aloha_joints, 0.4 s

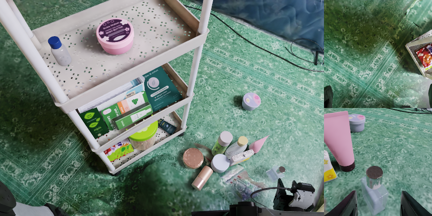R joints -100 136 30 23 -73 -85, 121 -469 112, 93 -20 -30, -20 -98 5, 44. L joints 41 90 110 -89 18 36, 269 395 489, 46 -1 -89, 2 -100 2, 98. Camera -35 -34 945, 49 -2 -87, -4 -100 0
[0.715, 1.572, 1.916, -1.554, 0.313, 0.636, 1.00, -1.746, 2.368, 0.520, 0.409, -1.269, -1.481, 0.45]

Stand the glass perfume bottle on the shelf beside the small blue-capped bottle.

[0.715, 1.572, 1.916, -1.554, 0.313, 0.636, 1.00, -1.684, 2.440, 0.479, 0.690, -1.244, -1.246, 0.45]
